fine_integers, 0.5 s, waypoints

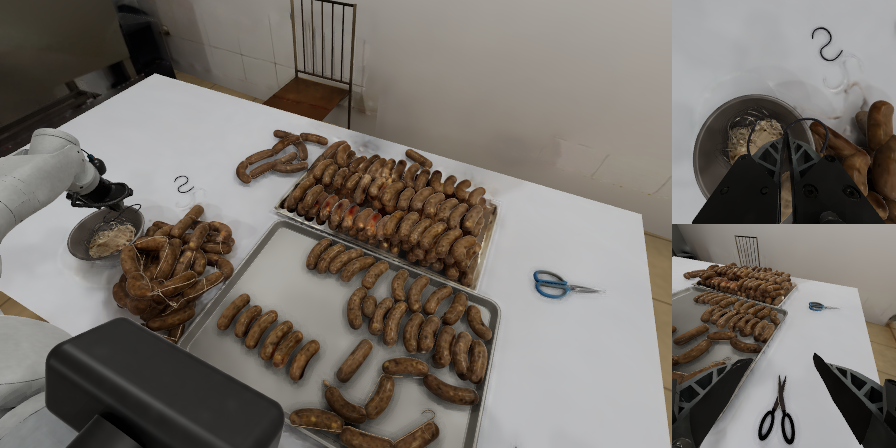R 262 -405 184, 77 30 -57, 38 -92 2, 82. L 370 704 107, 25 19 -95, 55 -83 -2, 3. Camera 76 -101 787, 58 28 -77, 44 -90 0
26195,-40548,18447,-25898,-5297,-13707,8220,36961,70363,10712,-28701,-8579,-4499,341

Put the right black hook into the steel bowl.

26195,-40548,18447,-25898,-5297,-13707,8220,31903,72557,7547,-28049,-11412,-3395,0
